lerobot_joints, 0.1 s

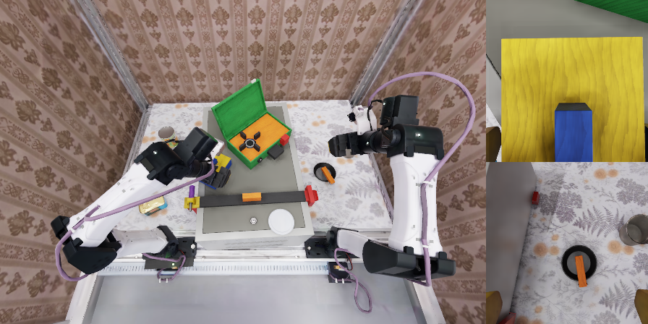R joints -10 70 90 -77 -12 -18, 270 -311 302, 56 12 -82, 22 -98 0, 93. L joints -49 71 80 -72 -8 -15, 210 125 247, 41 -22 -89, -48 -88 0, 92. Camera -108 3 845, 50 3 -87, 0 -100 -3
{"right_j1.pos": -10.0, "right_j2.pos": 69.6, "right_j3.pos": 90.0, "right_j4.pos": -77.0, "right_j5.pos": -12.0, "right_j6.pos": -17.6, "right_grip.pos": 100, "left_j1.pos": -49.0, "left_j2.pos": 70.6, "left_j3.pos": 80.4, "left_j4.pos": -72.4, "left_j5.pos": -8.3, "left_j6.pos": -15.2, "left_grip.pos": 99}

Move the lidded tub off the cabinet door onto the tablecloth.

{"right_j1.pos": -10.0, "right_j2.pos": 69.6, "right_j3.pos": 90.0, "right_j4.pos": -77.0, "right_j5.pos": -12.0, "right_j6.pos": -17.6, "right_grip.pos": 99, "left_j1.pos": -49.0, "left_j2.pos": 69.1, "left_j3.pos": 77.0, "left_j4.pos": -67.9, "left_j5.pos": -8.5, "left_j6.pos": -14.6, "left_grip.pos": 100}
